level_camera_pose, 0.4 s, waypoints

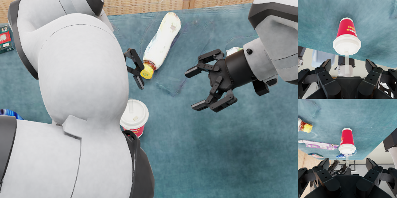R 104 690 393, -79 60 -10, 12 -1 -99, 85. L -56 715 396, 41 73 -54, 81 -2 59, 78. Camera 897, 0 88 47, 100 0 0
R526672348421560490512499401085 L486679349541573446581498559078

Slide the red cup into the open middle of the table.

R526672348421561490512499401085 L483665352541573445580500559085
